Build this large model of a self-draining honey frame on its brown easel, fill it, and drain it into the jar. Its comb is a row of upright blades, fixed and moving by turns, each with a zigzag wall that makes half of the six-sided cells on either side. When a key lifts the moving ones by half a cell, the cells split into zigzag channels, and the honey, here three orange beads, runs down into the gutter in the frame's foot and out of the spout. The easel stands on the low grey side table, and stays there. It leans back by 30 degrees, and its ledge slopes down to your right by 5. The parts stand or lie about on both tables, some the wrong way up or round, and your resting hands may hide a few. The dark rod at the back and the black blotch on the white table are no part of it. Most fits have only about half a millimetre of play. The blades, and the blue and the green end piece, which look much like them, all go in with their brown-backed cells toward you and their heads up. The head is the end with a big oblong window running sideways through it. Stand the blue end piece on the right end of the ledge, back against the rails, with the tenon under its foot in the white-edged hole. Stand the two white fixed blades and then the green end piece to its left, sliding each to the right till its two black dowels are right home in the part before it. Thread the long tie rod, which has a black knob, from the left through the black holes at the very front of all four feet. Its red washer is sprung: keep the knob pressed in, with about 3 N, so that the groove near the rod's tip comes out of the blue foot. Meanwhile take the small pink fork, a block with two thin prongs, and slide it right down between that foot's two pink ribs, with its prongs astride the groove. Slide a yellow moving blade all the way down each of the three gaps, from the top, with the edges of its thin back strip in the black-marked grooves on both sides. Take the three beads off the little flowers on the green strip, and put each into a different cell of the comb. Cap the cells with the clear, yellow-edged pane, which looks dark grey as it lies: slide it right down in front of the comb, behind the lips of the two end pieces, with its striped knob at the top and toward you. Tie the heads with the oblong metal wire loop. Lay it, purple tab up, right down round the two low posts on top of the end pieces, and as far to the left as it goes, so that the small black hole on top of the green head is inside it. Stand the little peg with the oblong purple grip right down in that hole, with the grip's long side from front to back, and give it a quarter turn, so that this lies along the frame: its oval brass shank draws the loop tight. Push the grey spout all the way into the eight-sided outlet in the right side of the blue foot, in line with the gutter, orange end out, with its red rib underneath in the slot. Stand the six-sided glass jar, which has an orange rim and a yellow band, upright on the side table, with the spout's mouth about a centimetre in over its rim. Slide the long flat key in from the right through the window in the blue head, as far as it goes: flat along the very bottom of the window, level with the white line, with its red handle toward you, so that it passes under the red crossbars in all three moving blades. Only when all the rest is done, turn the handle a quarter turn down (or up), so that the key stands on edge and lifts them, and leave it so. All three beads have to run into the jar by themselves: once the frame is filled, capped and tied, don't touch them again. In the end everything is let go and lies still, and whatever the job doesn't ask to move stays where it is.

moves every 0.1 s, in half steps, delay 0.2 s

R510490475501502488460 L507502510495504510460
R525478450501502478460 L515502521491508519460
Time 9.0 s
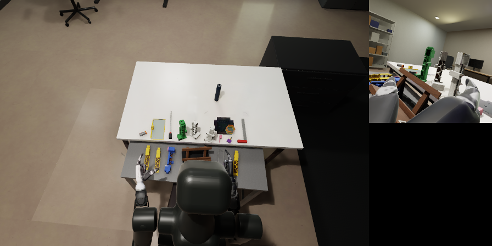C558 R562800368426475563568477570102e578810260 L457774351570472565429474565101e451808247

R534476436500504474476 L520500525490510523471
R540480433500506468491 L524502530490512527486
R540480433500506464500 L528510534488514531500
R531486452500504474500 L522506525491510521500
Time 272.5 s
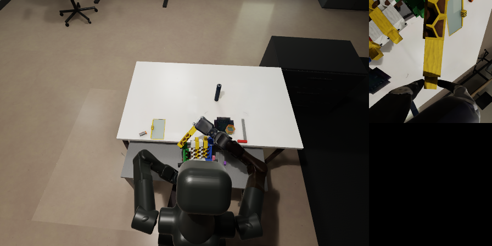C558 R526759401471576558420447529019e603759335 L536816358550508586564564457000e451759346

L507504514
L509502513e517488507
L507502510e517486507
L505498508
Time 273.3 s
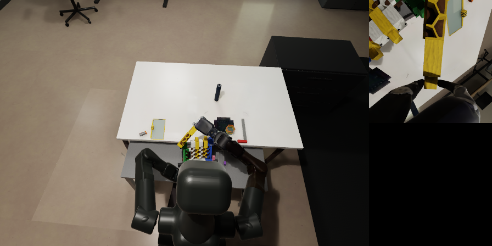C558 R526759401471576558420447529018e603759335 L538817361550507586564564458000e454757348

hold
L498504504
L498508506
L498510506
L500508504
L500508502
L500508504
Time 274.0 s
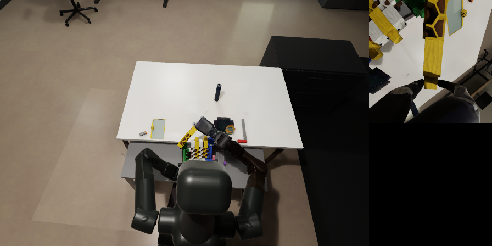C558 R526758401471576558420447529018e603759335 L537818363549507587564565459000e455757348

L500508504
L500508504
L500508504
L498508506
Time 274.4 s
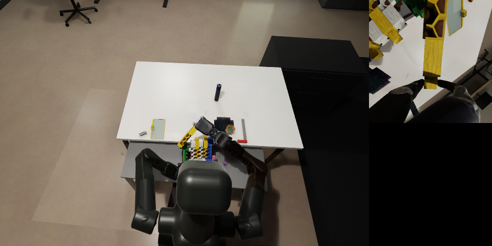C558 R526758401471576558420447529018e603759335 L538818364549507587564564458000e455757348

L499510508
L499510508
L497506508
L500500500500500500500
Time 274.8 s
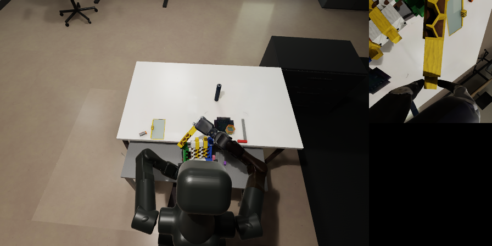C558 R526758401471576558420447529018e603759335 L538819365550507586565563457000e455758347

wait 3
L500504500
L500506502
L502508504
L502508506
L500500500
L500500500
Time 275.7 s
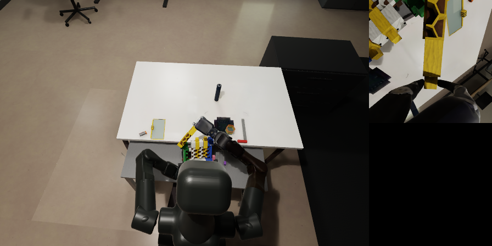C558 R526758401471576558420447529018e603759335 L539819365551507586565563457000e455758347

hold
hold
hold
L497490488
